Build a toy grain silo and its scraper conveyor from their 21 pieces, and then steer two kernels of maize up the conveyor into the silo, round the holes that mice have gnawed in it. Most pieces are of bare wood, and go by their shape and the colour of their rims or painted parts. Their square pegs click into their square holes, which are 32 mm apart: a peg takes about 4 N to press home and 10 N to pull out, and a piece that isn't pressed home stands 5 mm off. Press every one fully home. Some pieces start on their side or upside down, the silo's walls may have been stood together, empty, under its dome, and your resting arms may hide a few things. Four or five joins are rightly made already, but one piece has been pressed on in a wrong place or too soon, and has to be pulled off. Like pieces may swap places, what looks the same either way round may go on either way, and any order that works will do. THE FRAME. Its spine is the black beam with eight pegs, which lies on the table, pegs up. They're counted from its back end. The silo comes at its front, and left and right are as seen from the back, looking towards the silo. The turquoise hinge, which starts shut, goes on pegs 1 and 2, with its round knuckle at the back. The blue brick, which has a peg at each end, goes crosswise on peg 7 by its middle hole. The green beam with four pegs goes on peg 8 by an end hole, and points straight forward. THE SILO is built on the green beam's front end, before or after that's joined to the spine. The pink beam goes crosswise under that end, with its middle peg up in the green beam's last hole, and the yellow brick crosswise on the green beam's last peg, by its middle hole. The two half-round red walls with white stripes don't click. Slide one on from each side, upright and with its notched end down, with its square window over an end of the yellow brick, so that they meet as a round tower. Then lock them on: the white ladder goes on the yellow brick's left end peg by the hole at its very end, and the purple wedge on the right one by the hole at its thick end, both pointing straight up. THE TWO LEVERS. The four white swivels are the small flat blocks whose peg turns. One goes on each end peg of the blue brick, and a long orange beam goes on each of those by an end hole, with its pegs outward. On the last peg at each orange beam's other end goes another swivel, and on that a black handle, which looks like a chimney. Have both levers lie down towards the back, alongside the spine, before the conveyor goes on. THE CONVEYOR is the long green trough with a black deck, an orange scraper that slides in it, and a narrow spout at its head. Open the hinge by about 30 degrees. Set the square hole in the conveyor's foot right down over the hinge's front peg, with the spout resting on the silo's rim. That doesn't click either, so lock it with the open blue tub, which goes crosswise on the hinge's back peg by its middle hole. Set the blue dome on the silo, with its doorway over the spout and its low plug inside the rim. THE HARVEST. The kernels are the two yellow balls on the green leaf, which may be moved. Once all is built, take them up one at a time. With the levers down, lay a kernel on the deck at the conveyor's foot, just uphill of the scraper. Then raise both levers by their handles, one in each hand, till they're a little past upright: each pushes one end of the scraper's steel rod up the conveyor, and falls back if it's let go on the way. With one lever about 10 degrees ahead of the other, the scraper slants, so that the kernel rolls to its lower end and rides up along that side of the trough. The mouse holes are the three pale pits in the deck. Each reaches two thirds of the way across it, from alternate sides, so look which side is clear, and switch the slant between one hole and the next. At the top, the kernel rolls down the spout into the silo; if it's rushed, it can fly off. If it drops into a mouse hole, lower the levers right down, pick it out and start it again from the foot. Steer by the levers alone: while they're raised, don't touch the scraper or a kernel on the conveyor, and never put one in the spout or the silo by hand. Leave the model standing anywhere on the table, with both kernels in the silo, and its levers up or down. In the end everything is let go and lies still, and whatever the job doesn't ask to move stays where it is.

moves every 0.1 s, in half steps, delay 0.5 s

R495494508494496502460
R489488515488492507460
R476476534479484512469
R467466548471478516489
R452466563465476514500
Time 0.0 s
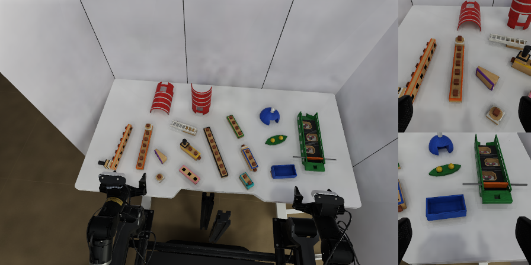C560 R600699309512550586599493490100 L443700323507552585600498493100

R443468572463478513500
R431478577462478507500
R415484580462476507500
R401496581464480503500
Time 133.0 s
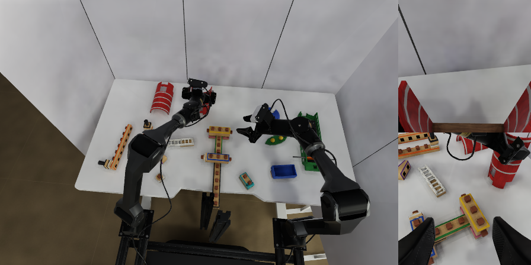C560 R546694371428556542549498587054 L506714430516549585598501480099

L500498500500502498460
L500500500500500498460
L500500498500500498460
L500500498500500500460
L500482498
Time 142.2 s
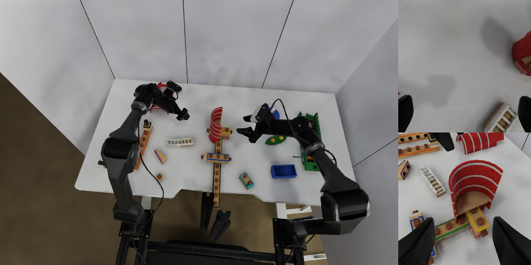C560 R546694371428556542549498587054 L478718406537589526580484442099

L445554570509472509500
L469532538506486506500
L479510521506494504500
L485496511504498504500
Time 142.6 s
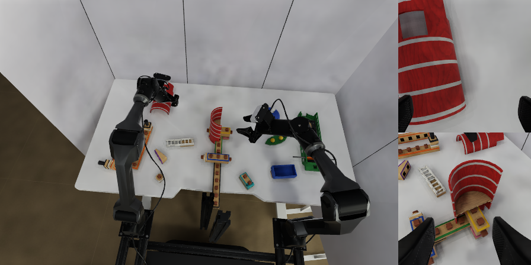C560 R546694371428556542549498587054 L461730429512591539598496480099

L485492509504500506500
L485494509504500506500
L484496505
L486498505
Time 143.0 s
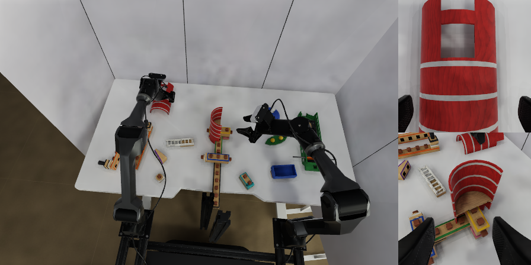C560 R546694371428556542549498587054 L458736434508591540599497488099

L490498505
L496498502
hold
hold
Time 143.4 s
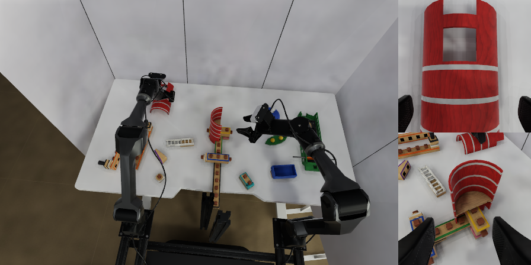C560 R546694371428556542549498587054 L457736435507591542599498488099

hold
hold
hold
hold
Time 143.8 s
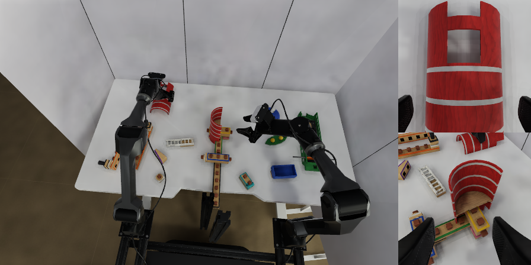C560 R546694371428556542549498587054 L456736435506590542599500488099

L501514508
L503530516
L503542520
L503546520
L503538516
L503528514
L501516508
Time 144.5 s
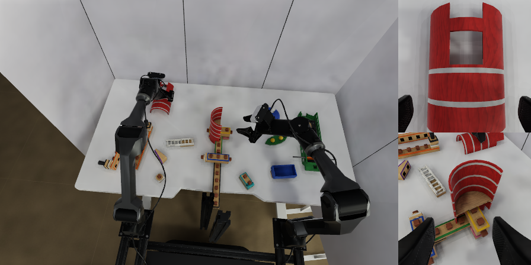C560 R546694371428556542549498587054 L456738437506590543599500488099

L500508504
hold
hold
hold
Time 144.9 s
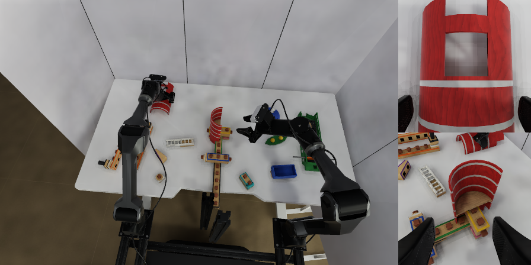C560 R546694371428556542549498587054 L456744439505590542599500488099

hold
L500502500500500500460
L500502500500500500460
L500502500500500500460
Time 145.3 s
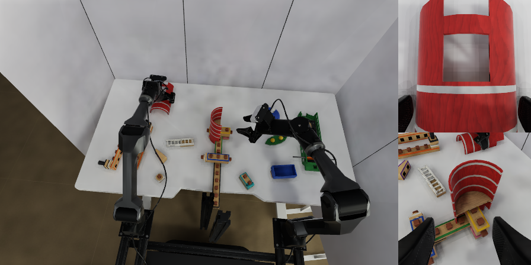C560 R546694371428556542549498587054 L456744440505590543599500488099

L500500500500500500460
L500502500500500500460
L500484498
L500468498
L502450498
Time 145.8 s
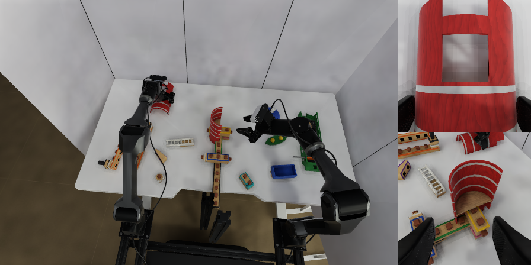C560 R546694371428556542549498587054 L456744440505590543599500488093

L500436496
L500450494
L499466492
L501478492
L502480494
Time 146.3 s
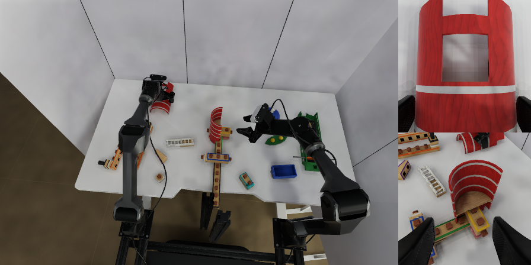C560 R546694371428556542549498587054 L456742440506590543599500488093

L502480494
L502480494
L500482496
L502486498
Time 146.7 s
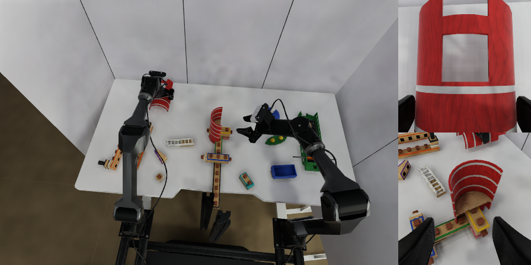C560 R546694371428556542549498587054 L456738440505590543599500488093

L502494500
hold
hold
hold
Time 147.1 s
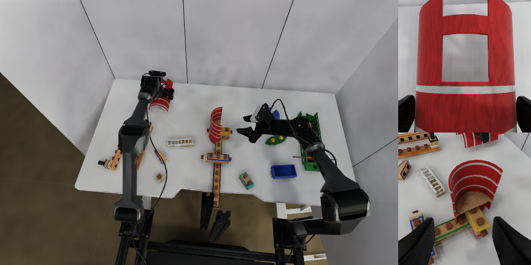C560 R546694371428556542549498587054 L456737440505590542599500488093

hold
R492502497507488487474 L508480499502498498490
R482504495512476475474 L516460497502496496490
R472508496529454450486 L543424491507490485490
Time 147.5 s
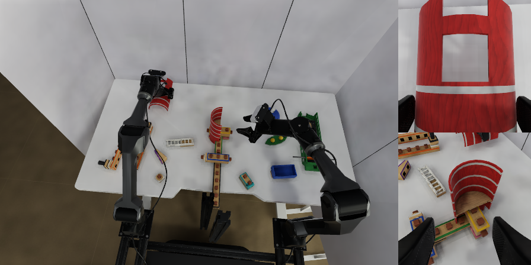C560 R546694371428556542549498587054 L456736440505590543599500488093

R464510497539438431500 L569396487510484477490
R466512504548430416500 L593380477514480469490
R475512516554430408500 L606378469515476463490
R480502535559436404500 L613382458515476457490
R486492551565442403500 L613388452513476453490
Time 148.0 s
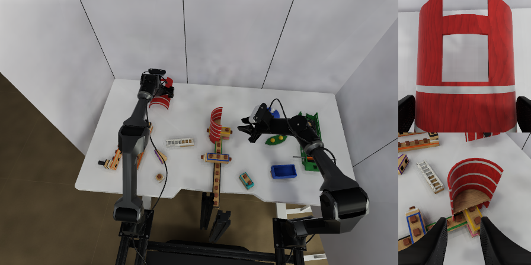C560 R544695372431561539541488590029 L458731439506590543600498490093

R478476564572448405500 L607398450511478451490
R471464572578450408500 L601402449508478449490
R449454572582450412500 L581424456505482458490
R429446569586448416500 L564442465504486466490
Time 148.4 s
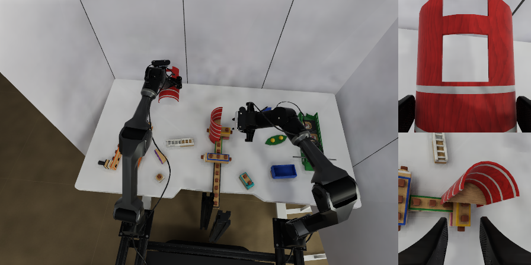C560 R539696374451580535490455589029 L473710435514584553599483502093

R392444556589440426500 L537472481503492480490
R364446540589432430500 L520492493501496488490
R341454521584430438500 L510502501500498494490
R328460510578430444500 L506504504
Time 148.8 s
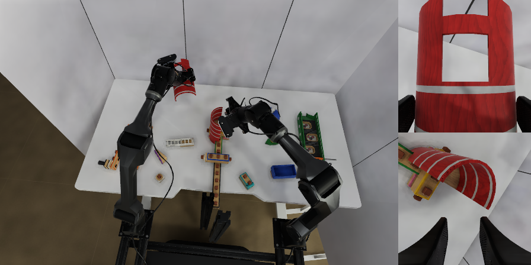C560 R532693385481578560434445551029 L490692426527575560590458513093

R361472514557446460500 L506502504
R397482521540462475500 L506504504
R445484518523480488500 L506504504
R475482510514490495500 L506502504
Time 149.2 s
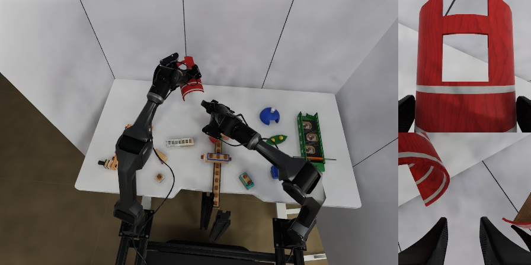C560 R511689392480552583406465499029 L493689424529573561587453515093

R490478505508496497500 L504504502
R494476502506498500500 L502504502
R496480500506498502500 L502504502
R498484500 L502506500
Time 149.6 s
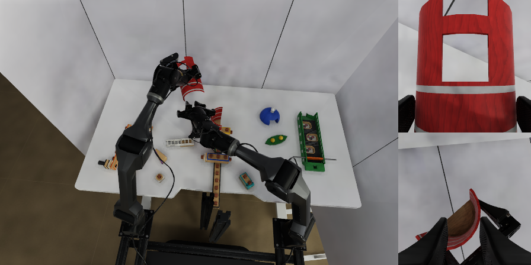C560 R495690394469540586405481475029 L493689424529573561587453515093

R498488500 L500504500
R500490500
R500492500
R500492498
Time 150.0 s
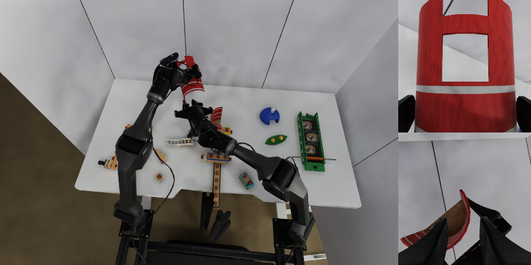C560 R494689395468539586405483473029 L493689425530573562586452515093

R500494498
R500494500
R502496500
R502496500
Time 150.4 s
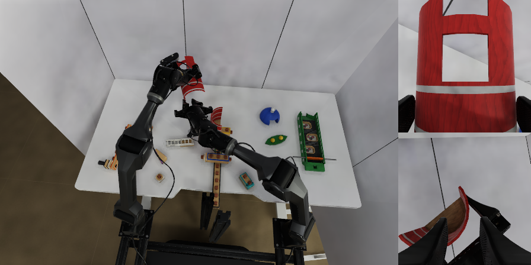C560 R494688395468538587405483472029 L493689425530573562586452515093

hold
hold
hold
hold
R493506517
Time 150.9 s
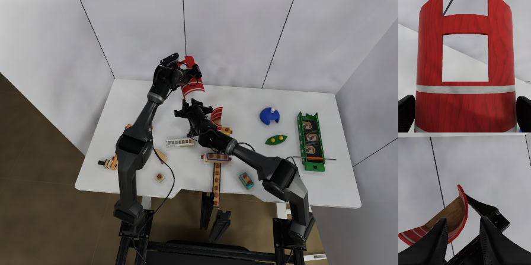C560 R494687395468537587406483472029 L493689425530573562586452515093

R486514533
R481520545
R479532550
R483534543
R484530535
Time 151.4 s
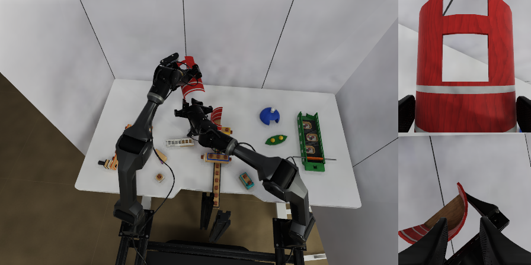C560 R494687395467537587406482472029 L493689425530573562586452515093

R489522521
R493516511
R496514504498500500470
R496512504498500500470
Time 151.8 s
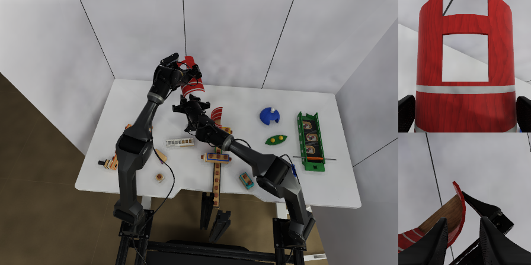C560 R491689402467536587406482472029 L493689425530573562586452515093

R498512502498500500484
R498514502499498492493
R500514502501498490494 L502502498
R500514502501498490494 L502502498
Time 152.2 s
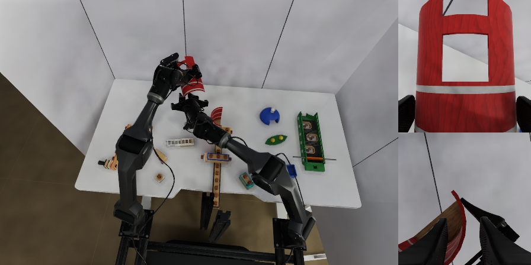C560 R490690404467536587406480473011 L493689425530573562586451515093

R500514504501500490494 L502502498
R500512502501500492494 L502502498
R502512502501500492494 L504502498
R502512502499500492494 L506502496
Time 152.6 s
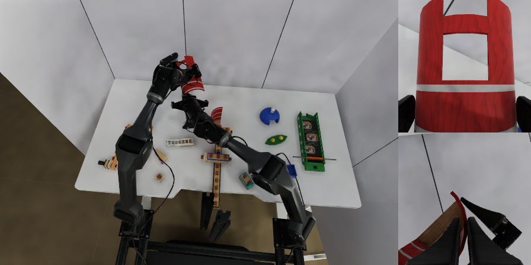C560 R490690405467537587406477474006 L493689425530572562586451516093

R502510502499500492494 L504502496
R502508500502498494494 L504500496500502500514
R500508500502498494494 L504500496500504500507
R500508500 L504500496500504502506
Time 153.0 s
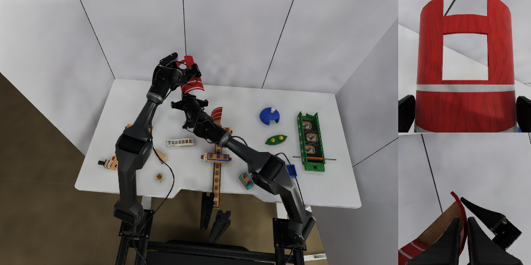C560 R490690405466536587406477473006 L493689425530572562586451516093

R500490498497504512500 L496498502
R498474494496504522500 L492494507
R498474494496504522500 L492494507502496496500
R498476496497504518496 L492494507502496496500
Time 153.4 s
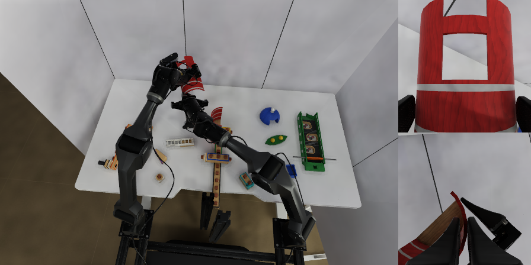C560 R490693405468538587405487471005 L494690425530573561586452515098

R498478496497502514496 L492494507
R498482496499500510496 L487480493
R496486498500500506496 L484466477
R498490500 L479452463
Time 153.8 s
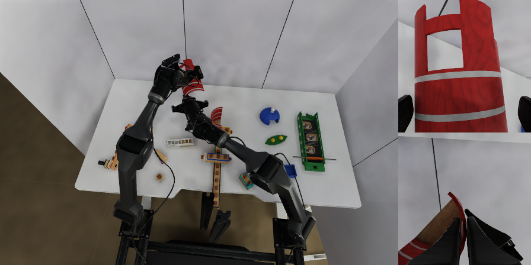C560 R490694405469539587405487472005 L494690424530574560587453514099

R498494500 L479444455
L469452456498498500500
L459460459496496502500
L423462459496486502500
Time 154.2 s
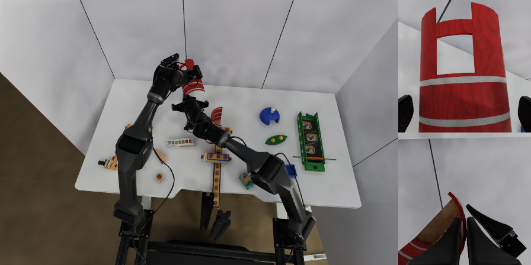C560 R490692405469539587405482473005 L493689423530573561587452514099

L389458460496478502500
R513484489 L359458458496470502500
R531468478500500500496 L346458455498466502500
R571450459493508509496 L348468448496466502500
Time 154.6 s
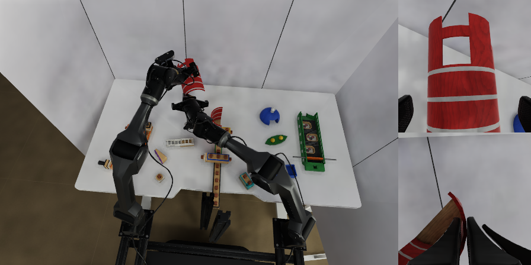C560 R490692405468538587405482474005 L489679418531571563586451514099

R605440447485514515496 L354474446496466504500
R641458450470532534496 L384484452496472504500
R664480458457548551496 L413492458496478502500
R667520480444566566496 L454500473496488502500
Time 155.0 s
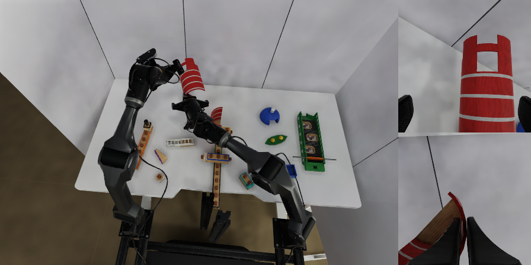C560 R492690404468538587405482473005 L470671412521571567583451526099

R654546493437574573496 L477504484496494502500
R624562499433578577496 L491506491
R602570499433578581496 L495506492
R580570500433580581496 L496506494
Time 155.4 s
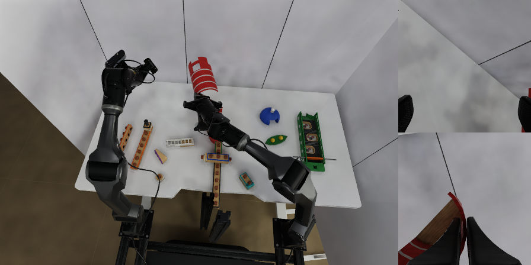C560 R509677394470541586408464486005 L449666405509571570577451540099

R566564503436582583496 L495506492
R550560504438582583496 L496504494
R540566503435582581496 L496502496
R528568500433580581496
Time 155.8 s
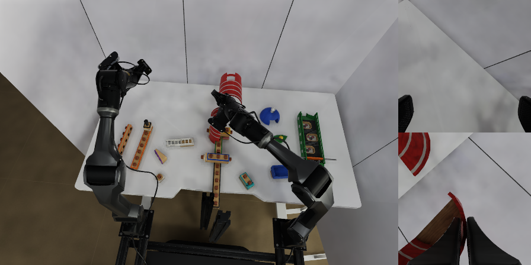C560 R532684394484562577442431543005 L447666404508571570576451542099

R522564498431580581496
R516562497431578579496
R510560497431576577496
R506564496444558560496
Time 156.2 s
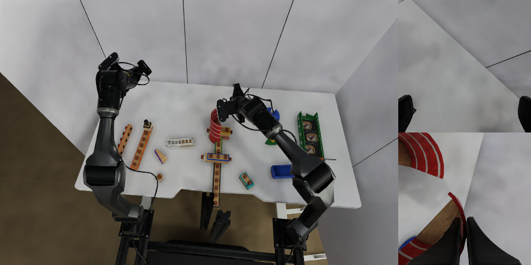C560 R539689394484575565494434575005 L446667403507572569577452543099

R502568496457542545496
R500554494472524524496
R498540496483512511496
R500528500490506505496
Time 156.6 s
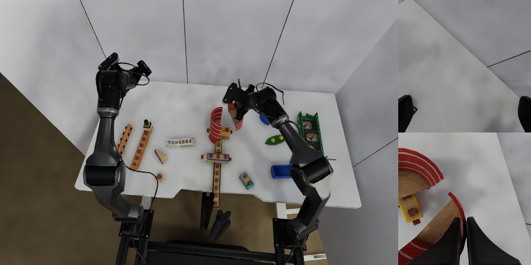C560 R543696395474584547552471581005 L446667403507572569577452543099

R502522500492504503496
R502522500492502503496
R502522500492502503496
R502520500494502502496
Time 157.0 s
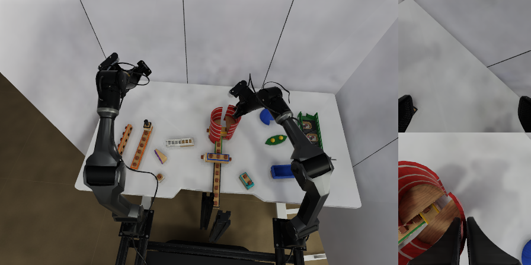C560 R543701394466586539568494573005 L446667403507572569577452543099

R502514498
R500506498
hold
hold
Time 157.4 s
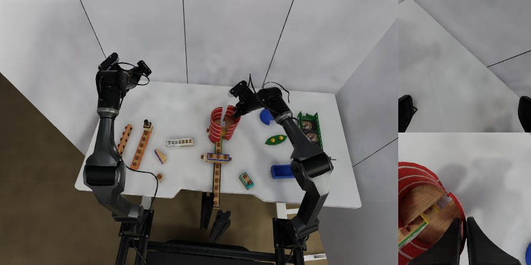C560 R543702395465586538569496572005 L446667403507572569577452543099

hold
R502498500496504496496
R506496498491508491496
R510494495489514487496
